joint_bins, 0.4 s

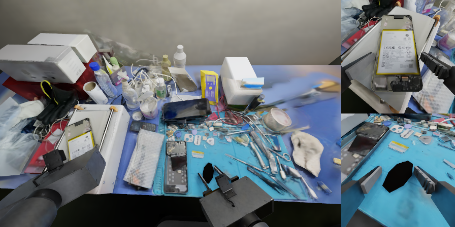R joints 134 -109 -37 26 1 -27 -70, 472 -16 15, 67 30 -68, 40 -92 -1, 54. L joints -100 -93 145 -88 37 92 -83, 495 346 135, 59 35 -72, 51 -86 0, 78. Camera 434 93 466, 50 4 -86, 3 -100 -3

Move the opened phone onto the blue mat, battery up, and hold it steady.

126 126 125 123 128 130 130 171 128 129 128 128 127 127 128 254
